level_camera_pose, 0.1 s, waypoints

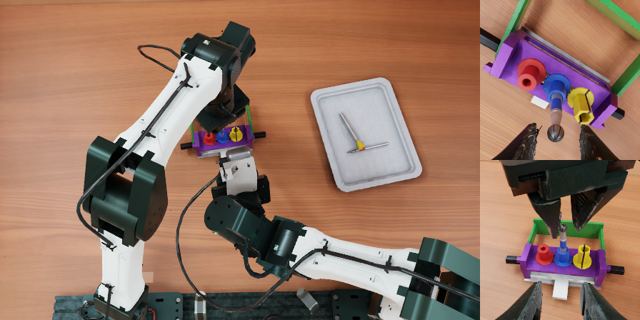R -29 745 250, -23 40 89, 97 1 25, 24. L -50 778 348, 0 100 0, 78 0 62, 27. Camera 892, -2 95 33, 100 2 0
R493686312477540589597501525024 L487695337500600500578500562027

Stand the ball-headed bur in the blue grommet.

R493686313477540589597501525023 L487695337499600500578501562017
